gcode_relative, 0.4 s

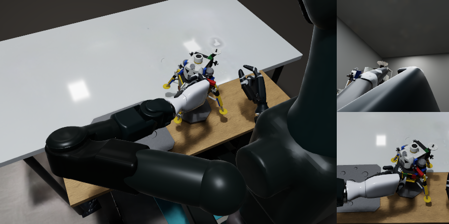R 387 -171 255, 62 34 70, 36 -92 13, 17, tips -31 63 213, -23 97 206, -28 67 143, -46 80 131, -69 89 130. L 386 15 244, 67 -58 -46, -55 -81 22, 40, tips 6 62 219, 0 122 214, 16 73 153, 34 84 140, 58 94 142. Camera -140 383 901, 56 -28 -78, -45 -89 0

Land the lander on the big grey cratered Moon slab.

T1 G91 G1 X0.0 Y0.0 Z0.0 A0.0 B0.0 C0.0 S23.4
T2 G91 G1 X32.9 Y-20.2 Z54.6 A2.4 B-7.9 C-8.3 S47.0
